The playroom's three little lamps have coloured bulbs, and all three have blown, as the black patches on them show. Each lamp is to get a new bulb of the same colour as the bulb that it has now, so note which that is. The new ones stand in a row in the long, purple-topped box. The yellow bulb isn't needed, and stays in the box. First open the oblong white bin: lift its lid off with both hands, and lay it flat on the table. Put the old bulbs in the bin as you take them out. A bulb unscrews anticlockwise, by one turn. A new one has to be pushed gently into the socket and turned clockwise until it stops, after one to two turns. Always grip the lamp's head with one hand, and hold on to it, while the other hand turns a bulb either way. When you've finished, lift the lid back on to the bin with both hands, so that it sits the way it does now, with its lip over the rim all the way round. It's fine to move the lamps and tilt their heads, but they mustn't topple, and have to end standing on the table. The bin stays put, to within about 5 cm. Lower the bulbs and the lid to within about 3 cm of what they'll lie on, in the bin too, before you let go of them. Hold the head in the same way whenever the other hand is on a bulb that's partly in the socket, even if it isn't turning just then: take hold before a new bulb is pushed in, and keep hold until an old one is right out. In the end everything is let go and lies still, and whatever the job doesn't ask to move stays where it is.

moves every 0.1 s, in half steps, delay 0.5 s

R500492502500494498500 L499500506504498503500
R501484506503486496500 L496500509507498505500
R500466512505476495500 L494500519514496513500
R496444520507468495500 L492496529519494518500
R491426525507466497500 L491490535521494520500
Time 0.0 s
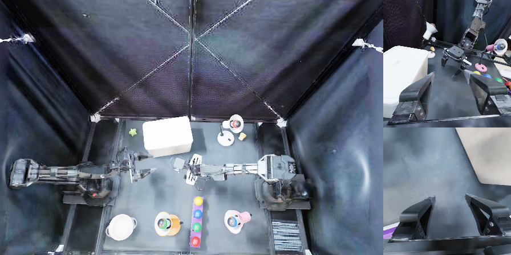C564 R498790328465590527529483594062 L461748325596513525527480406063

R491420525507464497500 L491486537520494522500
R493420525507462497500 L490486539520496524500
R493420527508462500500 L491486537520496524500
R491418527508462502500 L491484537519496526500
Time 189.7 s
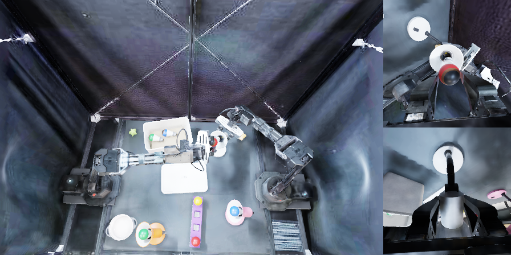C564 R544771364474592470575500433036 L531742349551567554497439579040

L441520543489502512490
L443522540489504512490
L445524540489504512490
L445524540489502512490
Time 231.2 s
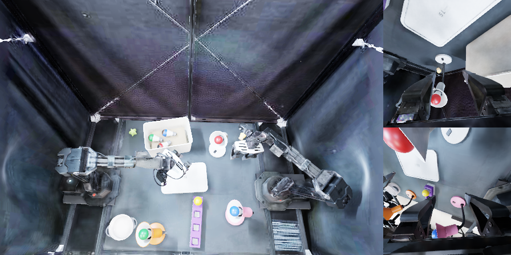C564 R558754331464592485592537511061 L497767333549583528431518570056

R461546450514470501500 L458548484473474501500
R460552455514470501500 L458548484471474503500
R459554459514470501500 L458550484471474503500
R459560472515472499500 L458548484473472503505
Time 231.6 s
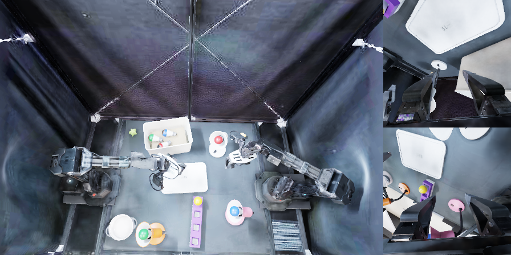C564 R550759323463592487587539530061 L490772330549585522423529557056

R457562479515472499500 L458548484473472503505
R459564490516470499500 L459548482473474503500
R460566498516470501500 L458548484473472505500
R464566509516470501500 L458548484473472505500
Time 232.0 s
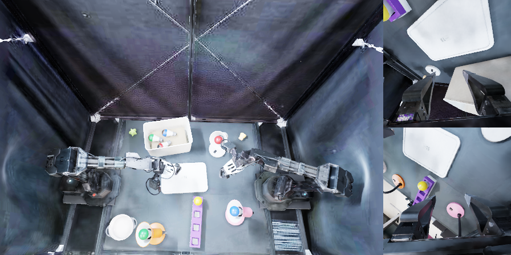C564 R543764315461591489578539548061 L483776327548587516418538542056

R466564516516472499500 L456548483473472505500
R471564523515474499500 L458546484474472507500
R473558525515476499500 L466542485478476508500
R481542523510484500500 L475536491484482507500
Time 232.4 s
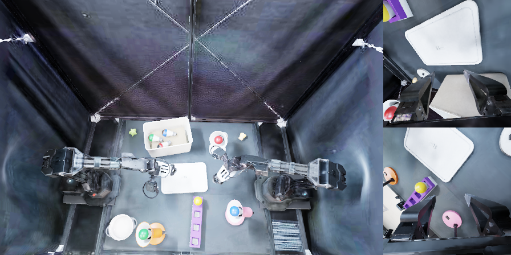C564 R535773313460591492568536565061 L477781324547588510413543525061

R484534517508488500500 L481530494487486506500
R482528517506490501500 L484528497489488506500
R485528515506490499500 L486526497491490506500
R485522513506492501500 L488526498493490507500
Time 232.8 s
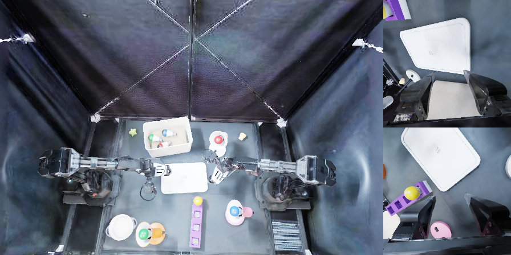C564 R529782316459591494554529579061 L470785321545589504411545508061

R488520510504492499500 L490524498495492505500
R491512506 L492522498495492505500
R493514505502496498500 L492522498495494507500
R493514507502494500500 L494522497495494507500
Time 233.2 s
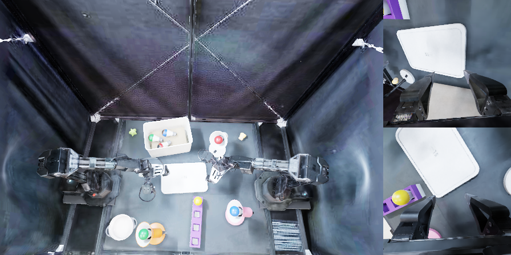C564 R526787320459591496546525585061 L468787320545589502411545501061

R490518508504494501500 L494522499495494507500
R492516509504496501500 L494518499497496506500
R493510503522454500500 L496512499
R496508501541412500500 L498508500
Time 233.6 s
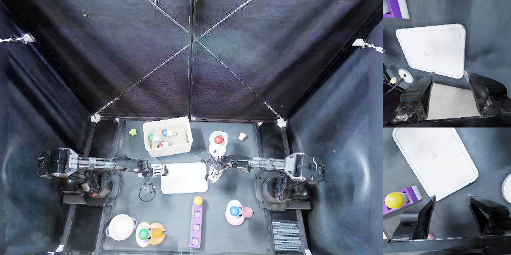C564 R525790321459591497543522588061 L467788320545589502411545499061

R498506500551392500500 L498506500
R498506498551388500500
R499506496553386500500
R499506496551388500500
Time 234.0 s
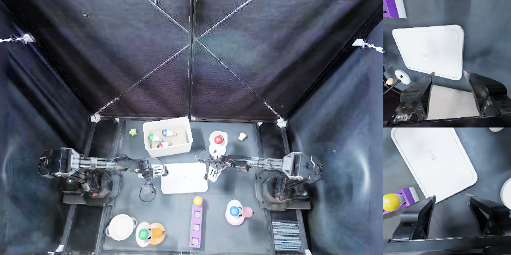C564 R524791323458591497536519592061 L467789320543590501410543497061

R499506494551388500500
R499506496551386500500
R499506494551386500500
R499506494551388500500
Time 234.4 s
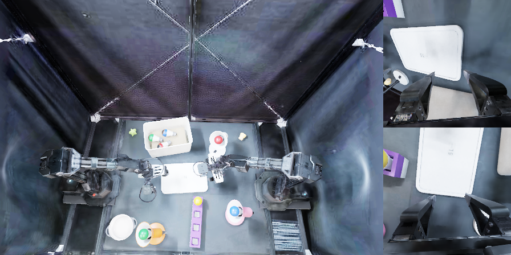C564 R524792323458591498468488594061 L467790320543590501410543496061

R500506492531432500500
R502506492511474498500
R503508493
R504508491
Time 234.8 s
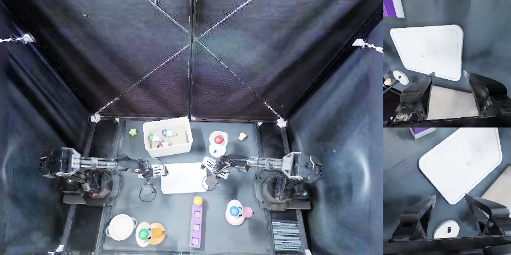C564 R524792324459591498416462538061 L467790320543590502410543496061

R503508493
R503508493
R503508493
R502508492
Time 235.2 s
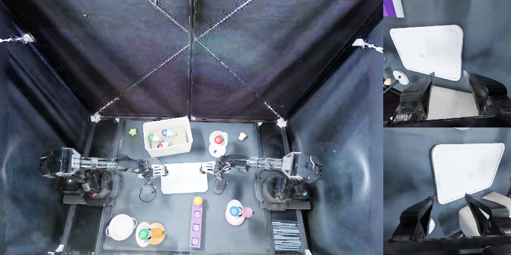C564 R524791324458591499409458496061 L467790320543590501410543496061

R501506494
R501504496
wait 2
R500510498 L500508500
R496518497 L498518498
R495528495 L498530498500498500500
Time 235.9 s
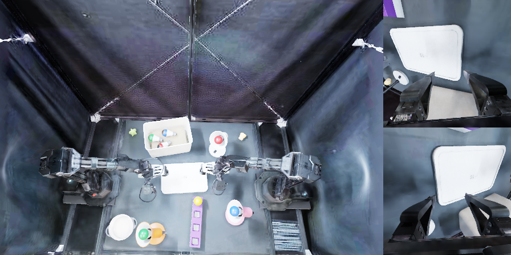C564 R524792324459591498409459495061 L467790320543590501410543496061

R495532495502500502500 L499534496
R497532495 L499532494
R501522496 L499520496
R500518498 L501516496
R502516500 L501518496
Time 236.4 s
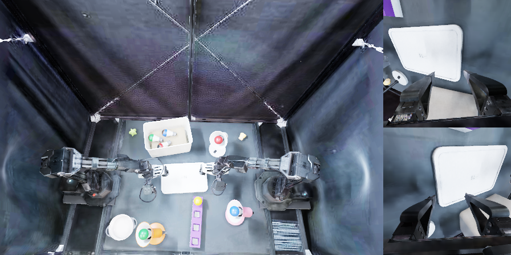C564 R523794323459591498409459496061 L466792320543590502410543496061

R502520498 L501518496
R502518498 L501516496
R502514498 L501514496
R502512500 L501512496
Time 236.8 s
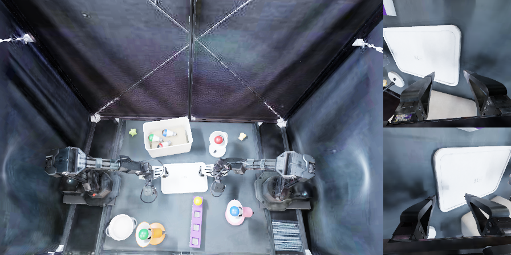C564 R522799323458591499409458496061 L466797320543590502410543494061

R502514500 L499512496
R502508500 L499508496
R504506501 L497504495
L499502496
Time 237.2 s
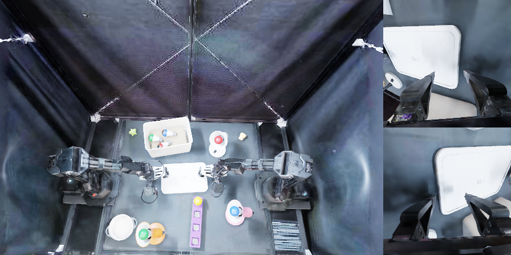C564 R522801323458591499409458496061 L467799320543590502410543494061

R504502499 L498502498
R504502501
R504502501
R504502501
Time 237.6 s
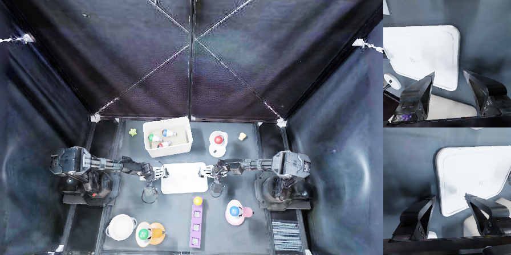C564 R522803323458591499409458496061 L467801320543590502410543494061

hold
hold
hold
R496500499 L506500499
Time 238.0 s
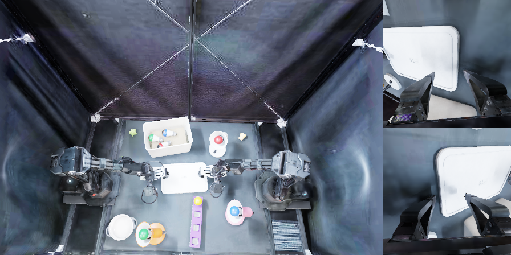C564 R522803323458591499409458496061 L467801320543590502410543494061

R488500498 L514500501
R482502497 L524498501
R476502497498498498500 L530496502
R473502495 L528498501
R473504495 L526498501
R474504495 L524500501
R475504493 L526498503
R474504495 L526498503
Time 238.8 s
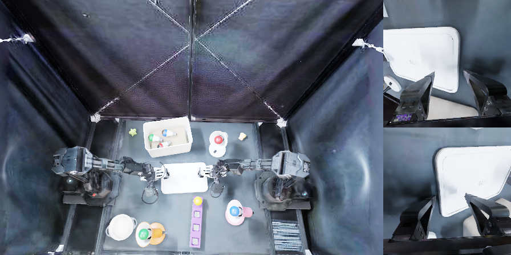C564 R521803323459591499409459495061 L468802319542591502409542495061

R476506495 L524498501
R476504495 L524498501
R477504493 L522498500
R477500493 L524494503
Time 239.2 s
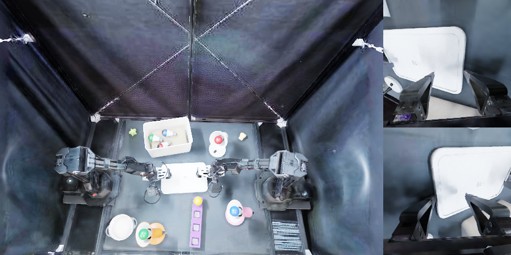C564 R520803323460592498409460495062 L470802320541591502409541496062

R477496493 L524490503
R476484495 L524478501
R477472493 L524466501501498494500
R477460493 L524454503502498492500
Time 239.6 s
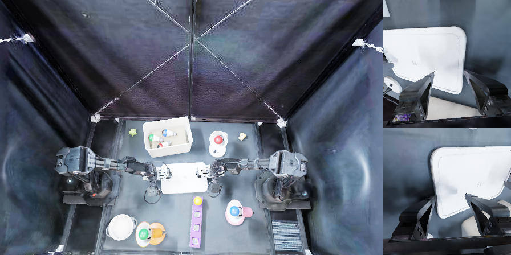C564 R520803323461592498408460495063 L470802320541591502409541495063

R476446495501500506500 L524442503502500492500
R474438499502500509500 L522442502502500492500
R474442499502500511500 L520448504502498492500
R474454499502500511500 L522460504502498492500
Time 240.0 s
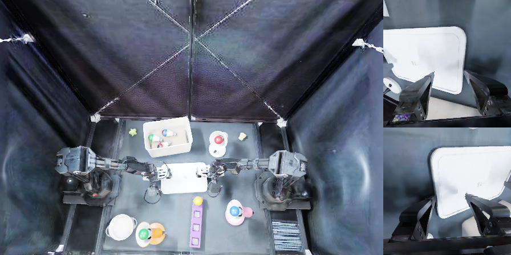C564 R520803322462592498408462495063 L470802319540592502408540495063

R474464497502500511500 L522470502502500492500
R474468499502500509500 L522476502500500492500
R476470499502500509500 L522476502500500490500
R476472499502500511500 L522476502500500490500
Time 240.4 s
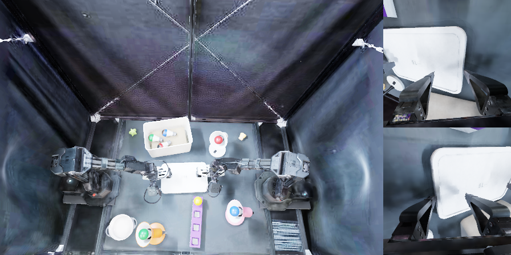C564 R520799322463593497407463495063 L470797319539592502408539495063

R474472499500500510500 L522476504502498490500
R476474499500500508500 L520478504502498492500
R476474499500500510500 L520480504502500492500
R476474499502500511500 L522480504502500492500
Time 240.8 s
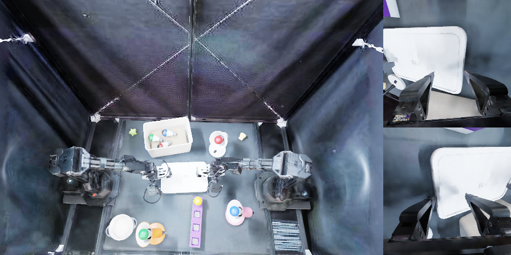C564 R520798322463593498407463495063 L470795319539592502408539495063

R475476501502500509500 L522478502502500492500
R477476502502500509500 L522478502500500490500
R475476501502500509500 L522480502500500490500
R476476499502500509500 L522480504502498492500
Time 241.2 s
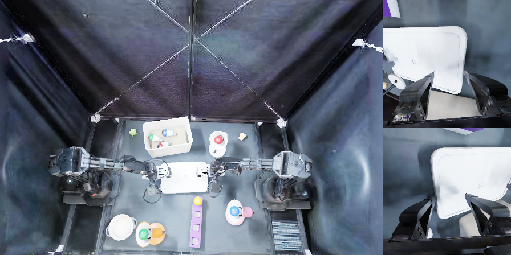C564 R520797322463593497407463495063 L470795319539592502408539495063

R476474499502500511500 L520480504502498492500
R476476499500500510500 L522480504502500492500
R478476500500500508500 L520482502500500492500
R478478500500500508500 L520482502500500492500
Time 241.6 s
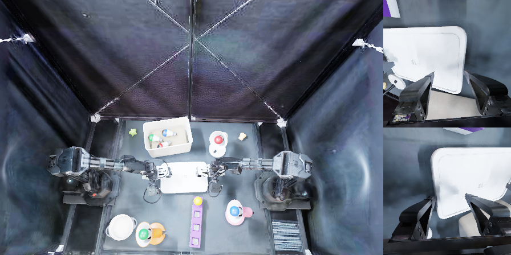C564 R520797322463593497407463495063 L470795319539592502408539495063

R478478500502500509500 L522480502502500490500
R477478502502500509500 L522480504502500490500
R477478502502500509500 L520482504502500492500
R478478500502500509500 L520482504502500492500
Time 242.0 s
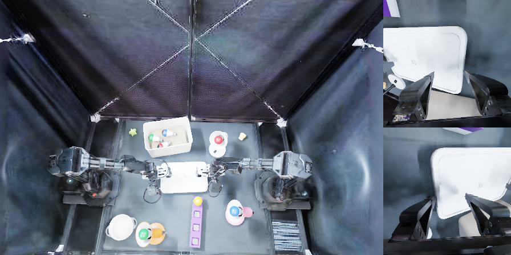C564 R520797322463593497407463495063 L470795319539592502408539495063

R478478500502500509500 L520482504502500492500
R478478500500500510500 L520482502500500492500
R478478500500500510500 L520482502500500492500
R478478500502502509500 L522480504502498490500
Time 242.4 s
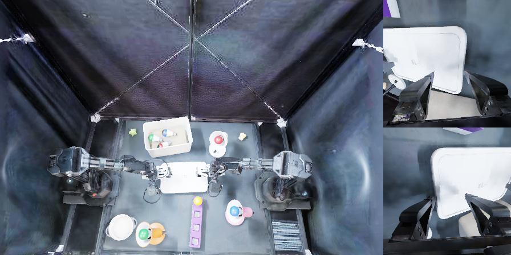C564 R520797322463593497407463495063 L470795319539592502408539495063

R480480500502502509500 L521480506502498490500
R477480502502500509500 L522482504502500492500
R478480500502500509500 L520482502502500492500
R478480500502500509500 L520482502502500492500
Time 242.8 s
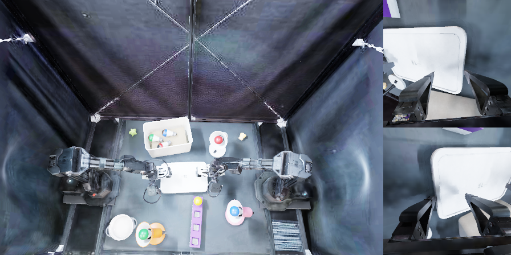C564 R519797322463593497407463495063 L470795319539592501408539495063

R478468500502500509500 L520470502500500492500
R478456498500500508500 L520458502500500492500
R478432498500498508500 L522434502500498492500
R478414498500498508500 L522418504502498492500
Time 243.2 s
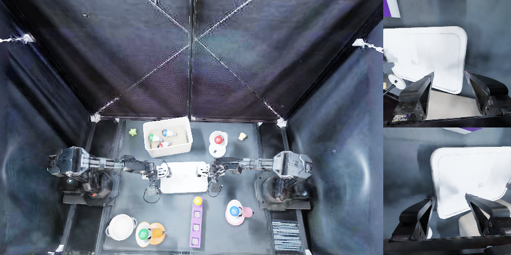C564 R520797322463593498407463495063 L470795319539592502408539495063

R478404500502500511500 L521406506502500490500
R477398502502500511500 L522402504502500490500
R479398502502500511500 L522400504502500490500
R477396502502502511500 L522398504502498490500
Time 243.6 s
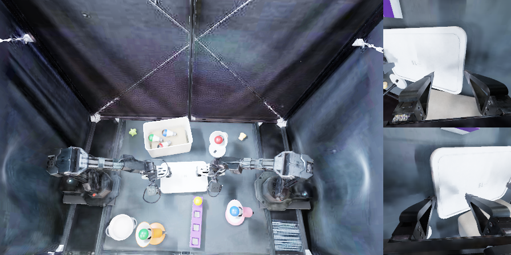C564 R519794322463593498407463495063 L470792319539592501408539495063

R478396500502502511500 L522398502500498490500
R478398500500500510500 L522400502500500492500
R475400503500500510500 L519402506500498492500
R474402509500500510500 L516404511500498490500
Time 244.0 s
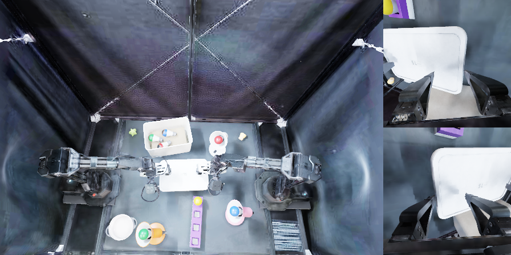C564 R519782322463593497407463495063 L470780319538592502408539496064

R467414524502500511500 L512418525502498490500
R461428535502498511500 L505430538502496490500
R456450547502496511500 L501450547502496490500
R451468552502494509500 L496468550502496492500
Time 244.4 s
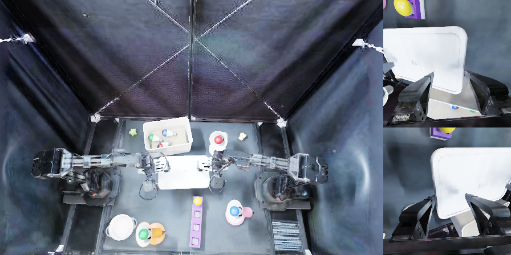C564 R519768322464593498407463495063 L470766320538592502408538495064

R449480553500494508500 L496478552502496492500
R449486551500494508500 L494482552502496492500
R448488549498494510500 L494486552502496492500
R446488545498494510500 L492490549501496494500
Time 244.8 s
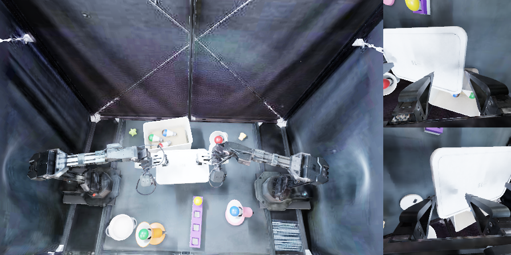C564 R517756328463593499407463494063 L468755324539592503408539494064

R447492541498494508500 L490494549501496494500
R446494538498492508500 L491498547501496494500
R446496536498490508500 L491502547501496496500
R446498534498490508500 L491508545
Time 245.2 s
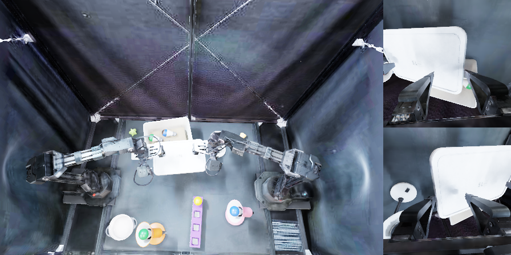C564 R513755340462593501408463490063 L464752335539592507409540492064

R447500532498492508500 L489510547499498496500
R446500534498492508500 L491514547499496496500
R447502532498490508500 L491516545
R450502525498490508500 L492518539498496498500
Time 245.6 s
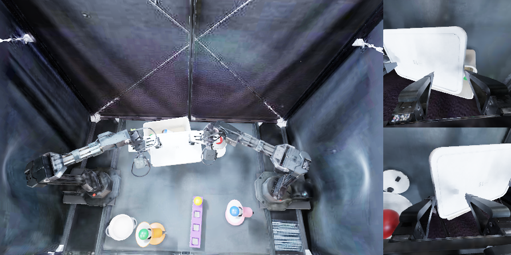C564 R508755352462592501408462488063 L459752345539591510409540491064

R455498510498492508500 L499514526
R459494500498492508500 L502514519
R460494498497492507500 L503514515496500497500
R460492494497492506500 L505512515
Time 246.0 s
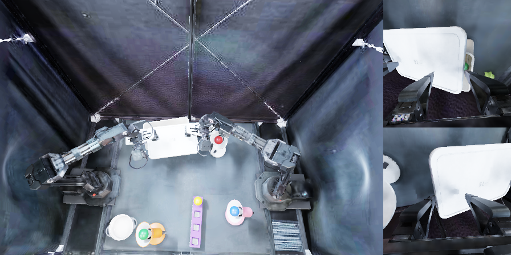C564 R503757364461592502409462485063 L455752355539591513409541489064

R463492491497492506500 L506512511
R464490485498492508500 L509510508497500495500
R469490480498492508500 L512508500
R468492477497492506500 L510508500
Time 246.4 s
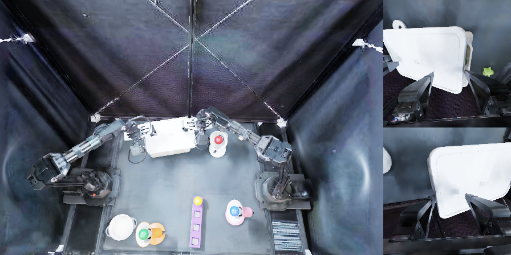C564 R500759371461592502409461484063 L452754361539591515410541488064

R465492479497492506500 L508510502
R465492481497492506500 L507510503496500497500
R468492477497492507500 L510510502
R470492474497494507500 L513510498
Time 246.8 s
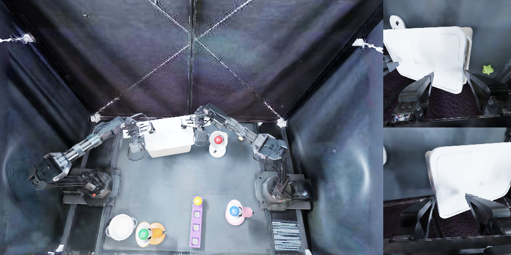C564 R499759375461592502409461483063 L450755364539591516410541487064

R471488470497494507500 L513508494
R471488470499494506500 L514508492
R472486468499492506500 L514508492
R472486468498494508500 L514508491
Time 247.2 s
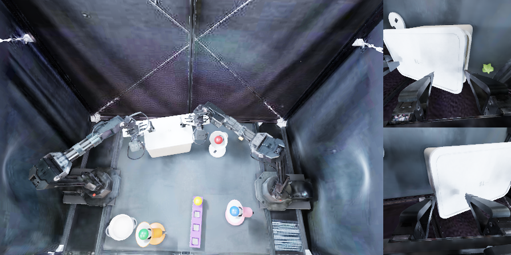C564 R498760377461592502409462482063 L450755366539590517410542486064

R472488468499492506500 L514508491
R472488466497492506500 L514508491
R472490466497492506500 L514508491
R472488466497494506500 L514508491
R472488466497494507500 L514508491
R472488466498492508500 L514508491
R472488466498492508500 L514508491
R472490464497494506500 L514508491
